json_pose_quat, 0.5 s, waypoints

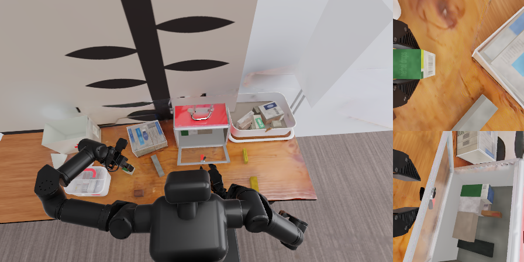R 334 -94 113, 81 29 -52, 34 -94 0, 43. L 365 375 106, 8 -2 -100, -43 -90 -2, 43. Camera -146 -41 1357, 51 -1 -86, -6 -100 -2
{"right": {"position": [0.334, -0.094, 0.113], "rotation": [0.084, -0.858, -0.148, -0.484], "gripper": 0.043}, "left": {"position": [0.365, 0.375, 0.106], "rotation": [0.001, -0.974, 0.222, -0.043], "gripper": 0.043}}

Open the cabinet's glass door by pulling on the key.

{"right": {"position": [0.302, -0.112, 0.051], "rotation": [0.108, -0.878, -0.230, -0.407], "gripper": 0.044}, "left": {"position": [0.380, 0.256, 0.141], "rotation": [-0.013, -0.879, 0.371, -0.299], "gripper": 0.038}}
